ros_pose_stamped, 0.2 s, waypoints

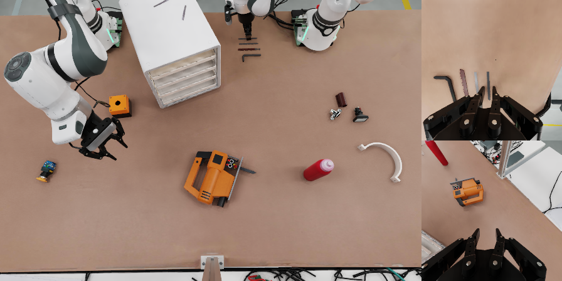R 630 -281 257, 23 30 -93, 79 -61 0, 45. L -32 200 19, -1 21 -98, -100 -2 0, 23. Camera 868 15 1010, -34 -1 -94, 1 100 -1
right_pose: {position: {x: 0.6295, y: -0.2810, z: 0.2567}, orientation: {x: -0.880, y: -0.434, z: -0.174, w: 0.084}}
right_gripper: {position: 0.0453}
left_pose: {position: {x: -0.0317, y: 0.2002, z: 0.0194}, orientation: {x: -0.710, y: 0.696, z: 0.076, w: 0.074}}
left_gripper: {position: 0.0230}

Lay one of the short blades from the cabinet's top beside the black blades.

right_pose: {position: {x: 0.6295, y: -0.2810, z: 0.2568}, orientation: {x: -0.880, y: -0.434, z: -0.174, w: 0.084}}
right_gripper: {position: 0.0451}
left_pose: {position: {x: -0.0318, y: 0.1981, z: 0.0246}, orientation: {x: -0.711, y: 0.695, z: 0.077, w: 0.074}}
left_gripper: {position: 0.0233}
